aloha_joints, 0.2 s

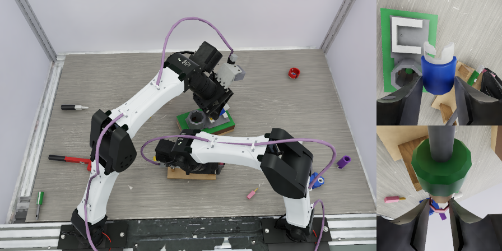R joints 65 111 81 -70 29 -15, 200 -82 88, 38 -33 -87, 91 -6 42, 26. L joints -44 126 127 -63 18 14, 334 -71 175, 12 -54 -84, -89 -42 15, 41. Camera -182 16 959, 51 -1 -86, -3 -100 -1
[-0.764, 2.193, 2.222, -1.100, 0.309, 0.251, 0.46, 1.140, 1.931, 1.411, -1.213, 0.503, -0.254, 0.29]

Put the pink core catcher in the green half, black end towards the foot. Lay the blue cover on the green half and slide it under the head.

[-0.764, 2.193, 2.222, -1.100, 0.309, 0.251, 0.33, 1.140, 1.927, 1.412, -1.203, 0.508, -0.257, 0.17]
